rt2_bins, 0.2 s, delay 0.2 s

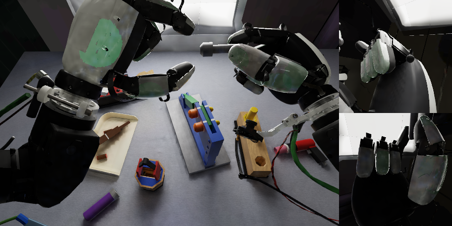R 409 -62 312, 14 55 82, -99 7 13, 10, tips 47 89 67, 47 54 69, 23 73 8, 36 71 -7, 49 71 -22. L 402 11 316, 14 -98 -15, 61 -4 80, 34, tips 27 -103 76, 27 -41 79, 18 -73 13, 35 -70 1, 50 -70 -13. Camera 166 30 500, 57 2 -82, -2 -100 -4

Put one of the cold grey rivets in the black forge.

0 128 128 128 128 128 128 255 128 128 128 128 128 128 128 128 128 128 128 128 128 128 128 129 122 126 125 124 130 148 128 128 128 128 128 128 128 128 128 128 128 128 128 128 128
